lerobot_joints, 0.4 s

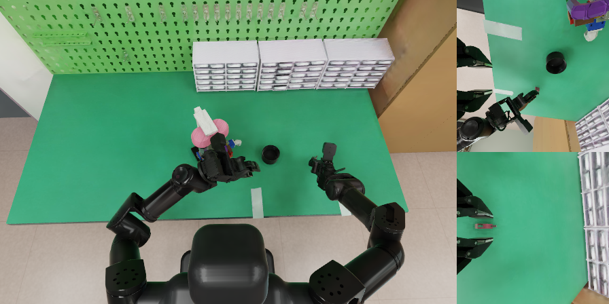R joints -56 -57 93 -74 -100 5 -25, 583 -424 51, 70 -12 -71, -16 -99 1, 30. L joints -41 23 -49 -107 145 13 70, 435 -98 278, 21 -68 -71, 20 -68 71, 34. Camera 28 -7 1248, 45 0 -89, 0 -100 0
{"right_j1.pos": -56.3, "right_j2.pos": -56.8, "right_j3.pos": 93.0, "right_j4.pos": -74.0, "right_j5.pos": -99.8, "right_j6.pos": 5.4, "right_j7.pos": -24.6, "right_grip.pos": 28, "left_j1.pos": -40.8, "left_j2.pos": 23.1, "left_j3.pos": -48.9, "left_j4.pos": -107.2, "left_j5.pos": 145.1, "left_j6.pos": 13.4, "left_j7.pos": 70.4, "left_grip.pos": 31}

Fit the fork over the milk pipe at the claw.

{"right_j1.pos": -56.2, "right_j2.pos": -54.9, "right_j3.pos": 93.1, "right_j4.pos": -70.9, "right_j5.pos": -99.5, "right_j6.pos": 5.5, "right_j7.pos": -23.0, "right_grip.pos": 0, "left_j1.pos": -40.8, "left_j2.pos": 23.1, "left_j3.pos": -48.9, "left_j4.pos": -107.2, "left_j5.pos": 145.1, "left_j6.pos": 13.4, "left_j7.pos": 70.4, "left_grip.pos": 31}
